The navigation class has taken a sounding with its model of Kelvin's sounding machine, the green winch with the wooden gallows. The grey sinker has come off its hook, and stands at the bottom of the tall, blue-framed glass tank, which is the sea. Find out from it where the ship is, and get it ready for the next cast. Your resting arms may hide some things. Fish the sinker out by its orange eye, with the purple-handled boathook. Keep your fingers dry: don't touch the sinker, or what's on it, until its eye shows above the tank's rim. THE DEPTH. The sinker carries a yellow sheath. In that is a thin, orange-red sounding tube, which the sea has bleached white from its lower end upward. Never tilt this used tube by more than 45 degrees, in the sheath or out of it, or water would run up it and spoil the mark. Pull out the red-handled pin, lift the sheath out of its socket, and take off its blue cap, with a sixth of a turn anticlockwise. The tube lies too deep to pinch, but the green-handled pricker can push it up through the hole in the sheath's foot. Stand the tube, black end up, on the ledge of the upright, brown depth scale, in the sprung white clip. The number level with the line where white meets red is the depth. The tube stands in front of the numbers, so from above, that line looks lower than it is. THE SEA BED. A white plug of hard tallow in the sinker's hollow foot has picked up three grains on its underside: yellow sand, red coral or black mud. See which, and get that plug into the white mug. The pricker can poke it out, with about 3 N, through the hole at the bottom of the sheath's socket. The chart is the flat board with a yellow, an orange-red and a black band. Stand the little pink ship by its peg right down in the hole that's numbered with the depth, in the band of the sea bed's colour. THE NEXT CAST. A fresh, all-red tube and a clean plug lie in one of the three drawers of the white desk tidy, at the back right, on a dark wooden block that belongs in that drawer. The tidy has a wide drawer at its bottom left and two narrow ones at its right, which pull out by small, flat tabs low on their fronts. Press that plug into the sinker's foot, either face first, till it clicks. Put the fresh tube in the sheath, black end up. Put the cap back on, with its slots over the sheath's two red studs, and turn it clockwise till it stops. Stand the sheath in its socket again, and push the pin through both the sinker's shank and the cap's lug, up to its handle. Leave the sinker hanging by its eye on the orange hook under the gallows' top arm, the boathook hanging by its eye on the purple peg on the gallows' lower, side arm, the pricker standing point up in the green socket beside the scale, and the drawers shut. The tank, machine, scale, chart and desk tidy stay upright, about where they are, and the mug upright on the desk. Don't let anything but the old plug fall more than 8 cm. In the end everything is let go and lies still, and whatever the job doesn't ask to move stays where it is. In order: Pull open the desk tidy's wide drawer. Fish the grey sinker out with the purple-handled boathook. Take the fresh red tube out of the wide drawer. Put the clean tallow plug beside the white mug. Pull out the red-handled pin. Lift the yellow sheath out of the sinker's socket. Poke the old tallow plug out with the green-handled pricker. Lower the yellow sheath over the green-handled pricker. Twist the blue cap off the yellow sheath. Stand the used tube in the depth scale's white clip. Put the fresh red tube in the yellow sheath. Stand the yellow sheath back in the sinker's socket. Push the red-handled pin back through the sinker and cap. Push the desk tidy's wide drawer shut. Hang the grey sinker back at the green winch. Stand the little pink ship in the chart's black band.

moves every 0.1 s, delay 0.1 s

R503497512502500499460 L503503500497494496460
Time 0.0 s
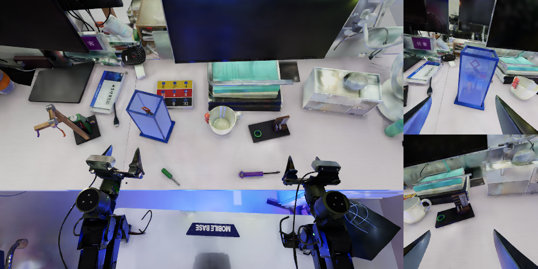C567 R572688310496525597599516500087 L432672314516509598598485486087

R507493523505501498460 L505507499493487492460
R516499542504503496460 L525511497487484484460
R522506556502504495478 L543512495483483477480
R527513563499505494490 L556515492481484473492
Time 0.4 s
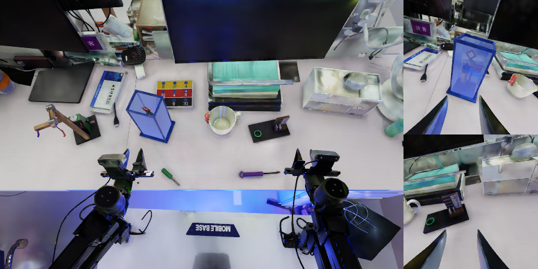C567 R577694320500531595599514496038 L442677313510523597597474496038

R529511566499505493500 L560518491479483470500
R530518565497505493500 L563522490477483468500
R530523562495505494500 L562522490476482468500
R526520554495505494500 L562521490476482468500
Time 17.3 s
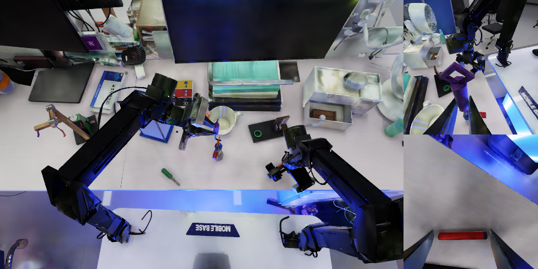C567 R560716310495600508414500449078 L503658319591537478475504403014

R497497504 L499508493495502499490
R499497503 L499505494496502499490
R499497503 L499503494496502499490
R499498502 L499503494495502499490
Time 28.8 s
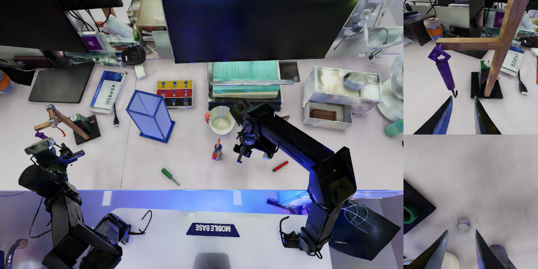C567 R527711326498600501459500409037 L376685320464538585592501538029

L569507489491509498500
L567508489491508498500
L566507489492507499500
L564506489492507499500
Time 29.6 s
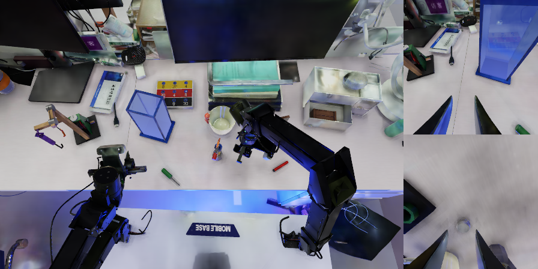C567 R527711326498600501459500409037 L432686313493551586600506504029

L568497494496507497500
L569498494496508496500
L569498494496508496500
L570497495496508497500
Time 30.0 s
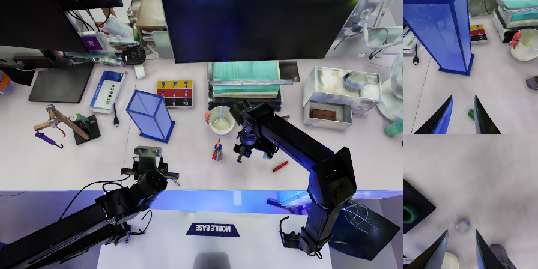C567 R527711326498600501459500409037 L457686310506557582599505490029

L570497495496508497500
L570497495496509497500
L563498494496509498500
L557498495496508498500
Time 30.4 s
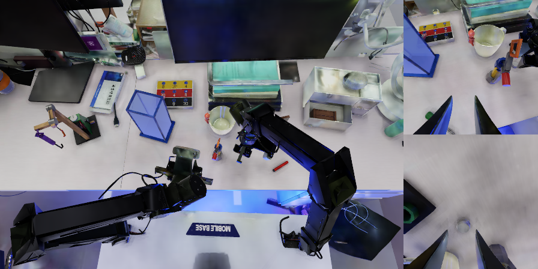C567 R527711326498600501459500409037 L485686307518562576597502476029

L539498496497506500500
L527498498498504500500
L512498499
L503499499
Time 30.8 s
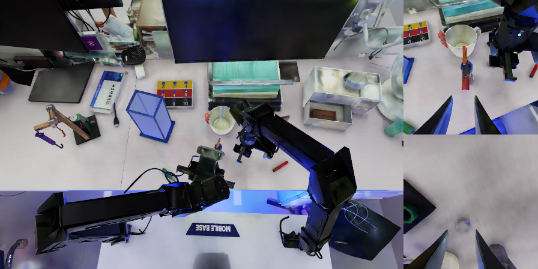C567 R527711326498600501459500409037 L500685305525565572595499469029

hold
hold
hold
hold
R497499501503494503490 L500503507502500500500
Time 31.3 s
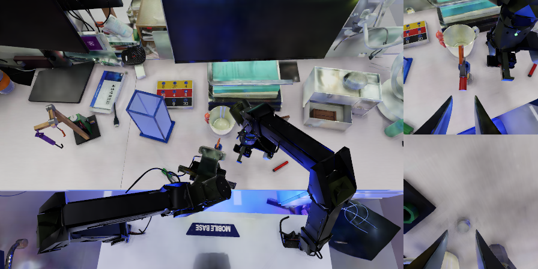C567 R527711326498600501459500409037 L500685305525565572595499468029

R494498502506487506490 L502506513504501498500
R492497501511473510492 L503510516504501498500
R491496500514463512500 L505511515
R490494500518457512500 L504511513501501500500
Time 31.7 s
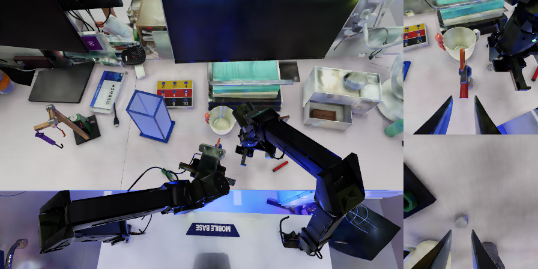C567 R525710325486599510486507401026 L501688310526562574595499468029

R489494500521455511500 L503510511
R489494499524455510500 L501506506500501501470
R489493499526456509500 L501503503500501501470
R488492499529457507500 L500501501500500500484
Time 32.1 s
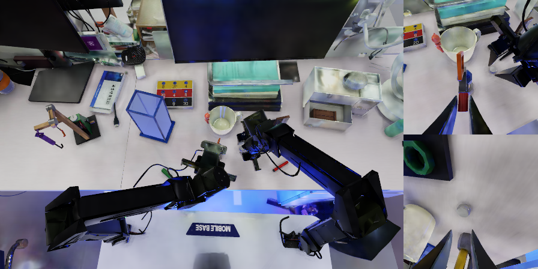C567 R523708323465591521535534413025 L502691312526562574594500467012

R488491499531458506500 L500501501500500500488
R488491499534459505500 L500501501500500500488
R489491499535460504500 L500501501500500500488
R488490499538461502500 L501501500500508499490
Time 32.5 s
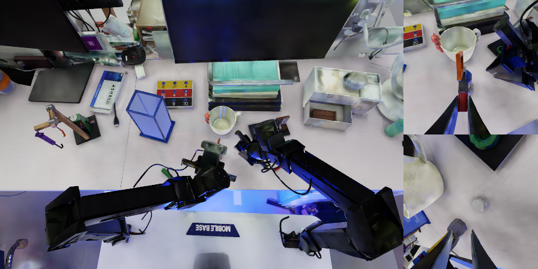C567 R520706321449581530564559451025 L502691312526562574594500467012

R488489499540463502500 L502500500499517498490
R489489498542465501500 L500500499499528498490
R489488498543466500500 L498500499500536499490
R489487498545468499500 L497500500501540500490
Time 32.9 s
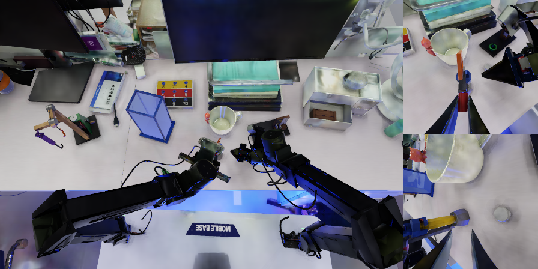C567 R518704319434565538573567513025 L501691313543562565585496447012

R490487498546469499500 L496500500502540501490
R491488498547472498500 L495501501502538502490
R491488497548474498500 L495501501502536502490
R492490497544478498500 L496501503503527502490
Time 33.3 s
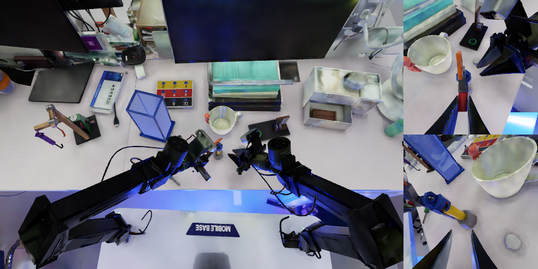C567 R515702318420545541558536573025 L498691316569562537549497413012

R493491497540481499500 L497501503503519502490
R496495498530487499500 L499501501502510501490
R498498498521491499500 L500501498500505501490
R498498499511495500500 L500501497
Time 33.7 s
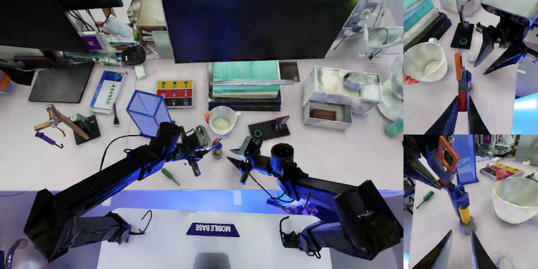C567 R513701317414532540544504590025 L497691318574562528536500407012

R499498499505497501500 L500501497
R499498499503499501500 L501501497
R499499499 L501501497
L500501497
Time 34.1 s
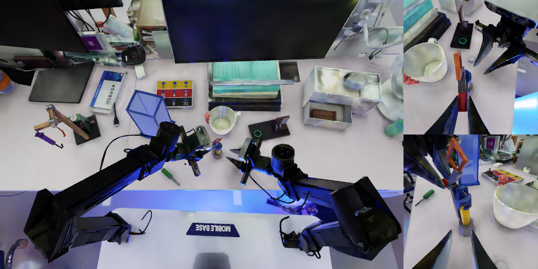C567 R513701317414531540542501591025 L497691318573562528535500406012

L500501498
L500501498
hold
hold
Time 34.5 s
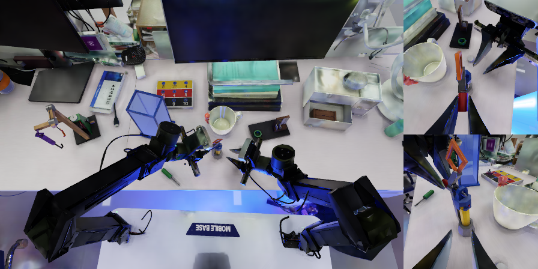C567 R513700317414530540542500591025 L497691317574562527535500406012

hold
R492502504500498500500
R485503507500496500500
R486501505501496500500
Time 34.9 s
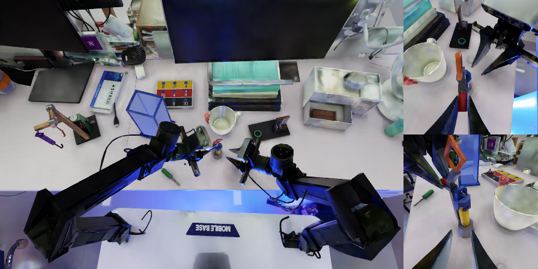C567 R512701318413531539541500591025 L497691317574562527534500406012

R488501504501497501500
R488502504
R488501505500498501500
R491500505
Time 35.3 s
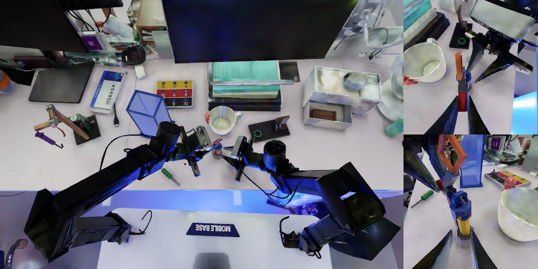C567 R507703320412530536537499593025 L497691317574562527534500406012

R495500503
R495500502
R493500503
R492501503
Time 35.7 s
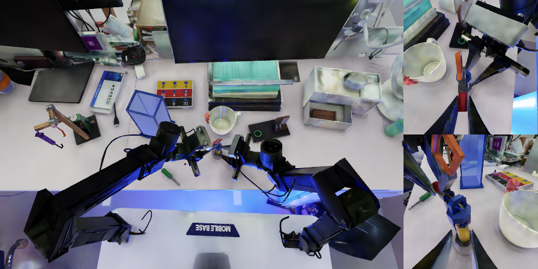C567 R505703321412530536537499593025 L497691317574562527534500406012

R492501503499500500500
R495500502499500500474
R498500501499500500474
R499501500498500500483
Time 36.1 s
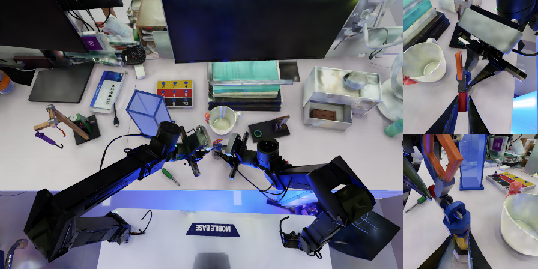C567 R503703322411530536537499593017 L497691317574562527534500406012

R499501500498500500483
R499501499498500500483
hold
hold
hold
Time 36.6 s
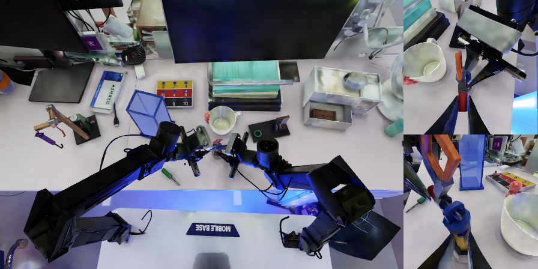C567 R503703322411530536537499593017 L497691317574562527535500406013

hold
R500503500500499502490 L501498500
R501504501500498504490 L501496500
R503509501499498505490 L501497499
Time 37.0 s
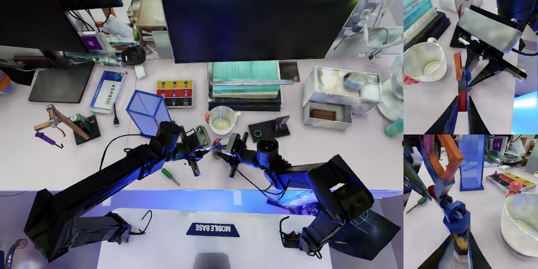C567 R503703322410527534535500594017 L497691318573563528535500406013

R504513502497500503490 L502497499
R504513502497501500490 L503497499
R504513501496502498490 L503497499
R504513501496503497490 L496498495
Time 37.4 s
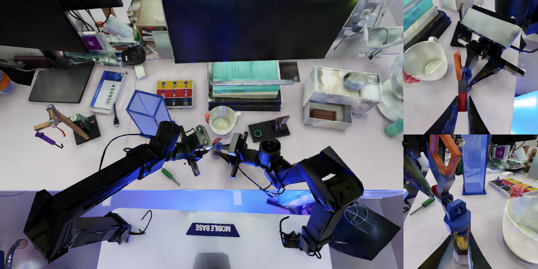C567 R502703322407521531532501595017 L497690318572563528536500407013

R504513501496503496490 L488498491
R504513502496503496490 L482498489
R506514502496504496490 L480499490
R508516505495506495490 L480498492
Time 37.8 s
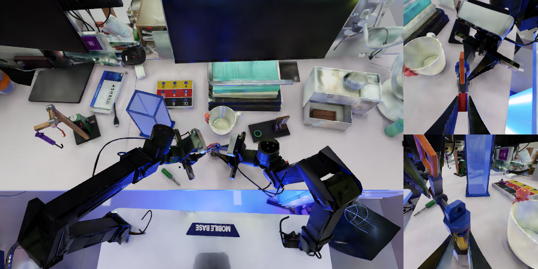C567 R500702320406520527527501596017 L492691313574562525533498406013

R511516509496508495490 L479497496
R515512515496511494490 L484497500502498501490
R518508519496513493490 L491496504503498500490
R518506521496514493490 L493497505503497500490
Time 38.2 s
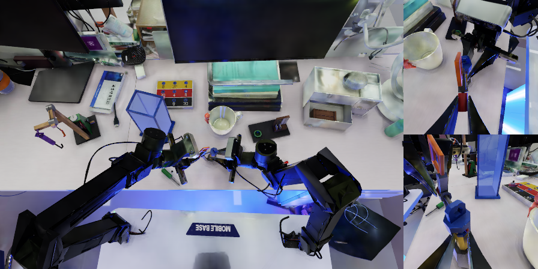C567 R498701316404520521522504598017 L488690311575561524532498405012

R517505522497514494490 L493498506502497501490
R516504522499514495490 L493499506502497502490
R516502523500514496490 L493500506501497502490
R515500523501514496490 L492500506501496502490
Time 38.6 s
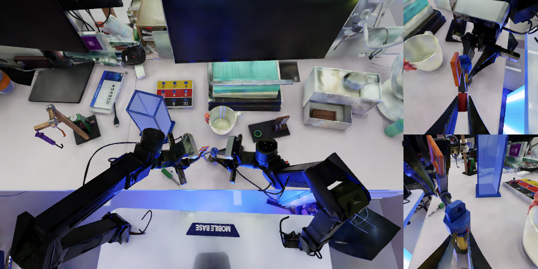C567 R499700316405523520522506597017 L488690310576560524531498405012

R514498523502513497490 L492501506501496502490
R514497523502513497490 L492502506501496503490
R513499522502512497490 L492503506501496503490
R513500522503512498490 L492503506501496503490
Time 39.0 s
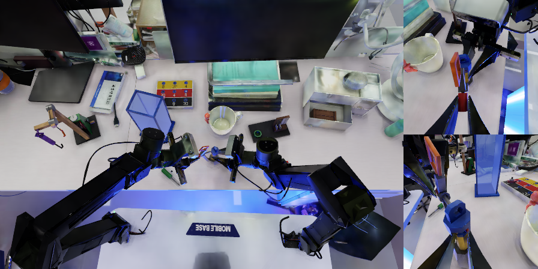C567 R499699316406524522524507597017 L489689311577559524531499405012

R512500522503511498490 L491504506500496503490
R512500522503511498490 L491504506500496503490
R512500522503511498490 L491504506500496503490
R512501522503511498490 L492504505501496503490
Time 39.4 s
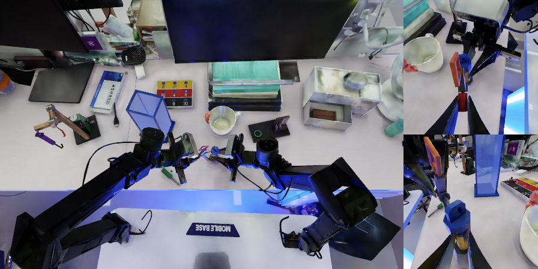C567 R499699316406524522524507597017 L488689311577559524531499405012

R513501521503511498490 L492504505501496504490
R513501521503511498490 L492504505500496504490
R512500521503511498490 L492504505500496503490
R512500521503511498490 L492504505500496503490
R512501521503511498490 L492504505500496503490
R512501522503511498490 L492504505500496503490
R512500522503511498490 L492504505500496503490
R500500500500500500490 L500500500500500500490
hold
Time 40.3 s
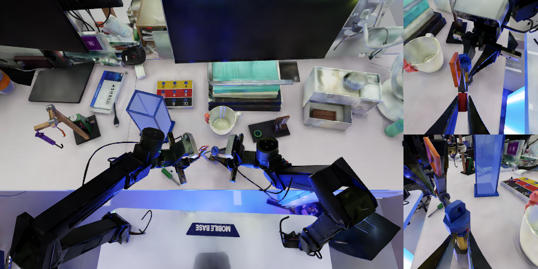C567 R499699316406525522524507597017 L488689311577560524531499405012

R501499502
R502497504 L499498502
R502497505 L500498503
R502497505502502501490 L500498503
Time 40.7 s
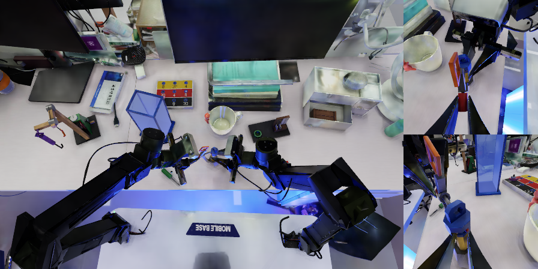C567 R499700315406526521524509597017 L488690310576560523531498405012

R503496505503501504490 L502498503501499501490
R504495505505501507490 L505499503500499502490
R505496505503501509490 L505500503500499503490
R504497504502501509490 L505500503499499503490
R504497503501501509490 L505500504499499503490
